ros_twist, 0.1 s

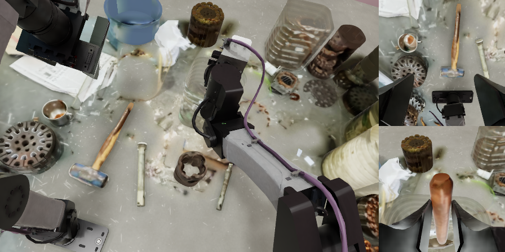R 479 -21 219, 100 0 -7, 0 -100 2, 27. L 280 276 298, 45 -1 -89, -1 -100 1, 87. Camera 0 17 709, 49 0 -87, 27 -95 15

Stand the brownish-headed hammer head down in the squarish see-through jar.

right_twist: {linear: {x: 0.001, y: -0.003, z: 0.001}, angular: {x: 0.00, y: 0.00, z: 0.00}}
right_gripper: {position: 0.000}
left_twist: {linear: {x: 0.000, y: 0.000, z: 0.000}, angular: {x: 0.00, y: 0.00, z: 0.00}}
left_gripper: {position: 0.087}
